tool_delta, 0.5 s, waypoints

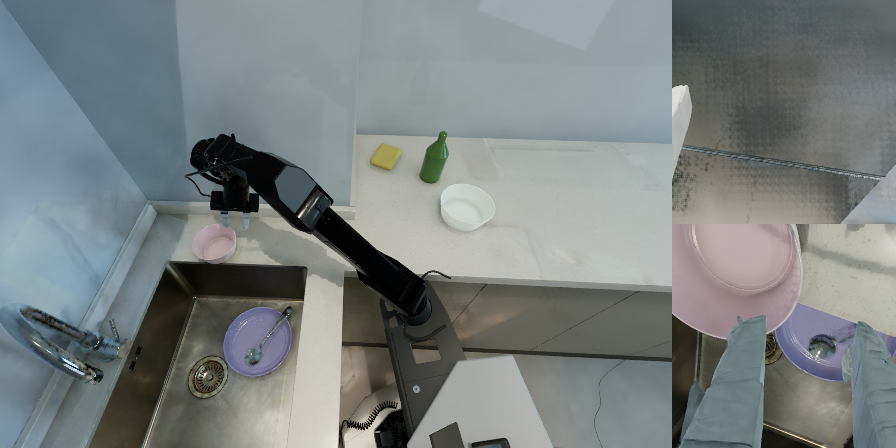R -257 645 477, -25 97 -3, 96 25 14, 36. L 99 618 -379, -93 35 -13, -12 3 99, 101. Camera 964, 0 80 60, 100 0 0

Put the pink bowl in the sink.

R505500518500499502501
